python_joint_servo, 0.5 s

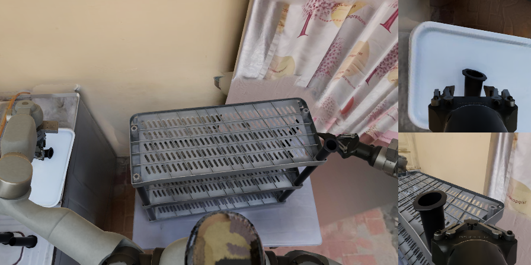R joints -143 11 108 98 69 -13 -60, 445 -367 559, 56 75 -34, 80 -60 0, 0. L joints 133 29 -54 -55 -22 -3 62, 459 689 284, -3 20 -98, -99 -16 0, 60. Camera -48 53 1510, 45 -1 -89, 2 -100 2
right.servo_j([-2.490, 0.184, 1.890, 1.707, 1.212, -0.218, -1.047])
right.gripper.move(0.000)
left.servo_j([2.323, 0.505, -0.934, -0.962, -0.384, -0.059, 1.088])
left.gripper.move(0.060)

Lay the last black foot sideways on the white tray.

right.servo_j([-2.490, 0.218, 1.890, 1.734, 1.207, -0.218, -1.040])
left.servo_j([2.273, 0.498, -0.925, -0.973, -0.369, -0.060, 1.121])
left.gripper.move(0.064)
